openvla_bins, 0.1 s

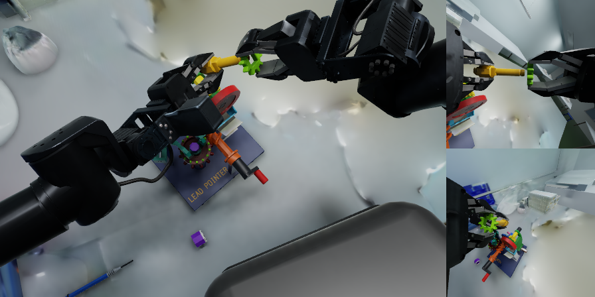R 48 -140 572, -68 -2 74, 64 48 60, 47. L -25 -145 650, 54 -68 50, 49 73 48, 27. Camera 907, 0 -25 -97

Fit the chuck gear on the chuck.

127 128 129 128 128 128 54 128 128 128 128 128 128 6
